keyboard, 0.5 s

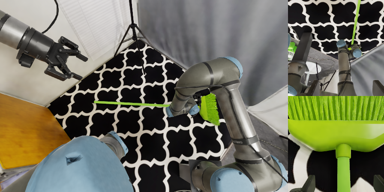R 423 1125 418, 52 85 -3, -5 0 -100, 88. L -232 394 296, 63 78 -3, 5 0 100, 79. Camera 1176, -2 91 42, 100 2 0

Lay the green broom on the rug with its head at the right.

R> a8 r27 w6 L> x1
